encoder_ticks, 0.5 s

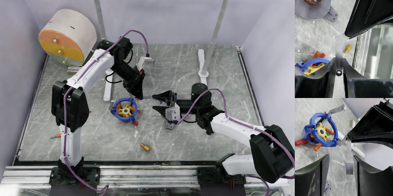R joints 30 76 32 28 -53 -66, 256 -21 184, 9 98 -16, 61 7 79, 44. L joints -26 115 109 -78 51 36, 287 38 194, -28 -73 -62, -80 -17 58, 13. Camera -175 42 954, 51 -4 -86, -1 -100 4
2388,2913,2414,2363,1442,1292,44,1758,3357,3283,1165,2626,2455,13

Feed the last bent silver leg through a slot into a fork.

2386,2913,2428,2384,1443,1302,21,1758,3355,3284,1163,2623,2456,0
